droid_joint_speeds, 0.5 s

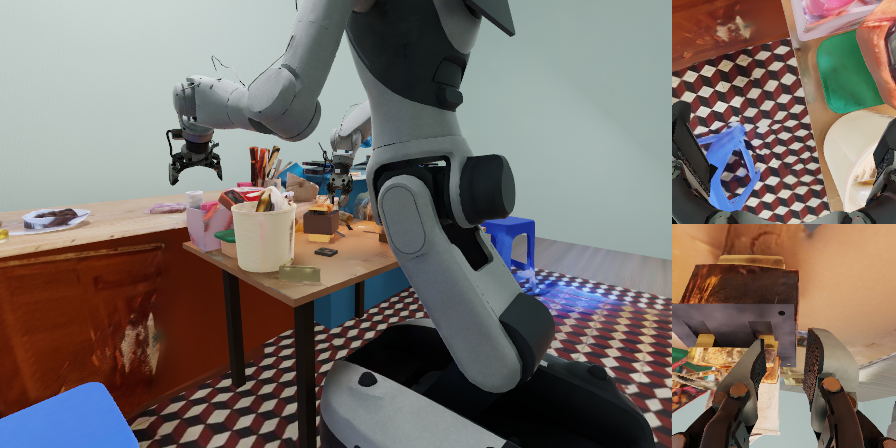R joints -6 -57 -35 -85 125 32 -17, 340 -120 125, -7 29 -96, -92 -40 -5, 28. L joints 81 -65 -95 -98 60 -17 -67, 454 345 242, 52 -16 -84, -28 -96 0, 121. Camera -515 811 352, 66 -71 -23, -74 -68 0

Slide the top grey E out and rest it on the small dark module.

[-0.03, -0.03, 0.00, 0.05, -0.03, 0.00, 0.03, 0.78, 0.00, 0.00, 0.00, 0.00, 0.00, 0.00, 0.00, 0.00]
